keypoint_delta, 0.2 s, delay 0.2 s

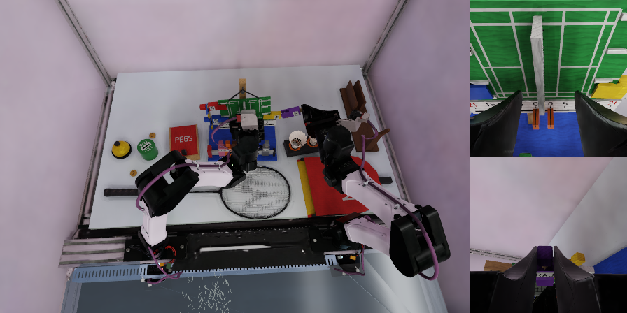R 216 728 555, -5 2 100, 37 93 0, 16. L 30 799 564, 2 0 100, 100 -9 -2, 55. Camera 978, -1 88 47, 100 2 0

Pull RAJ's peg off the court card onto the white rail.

R470509481514523501517486499 L483507458497520502488523495
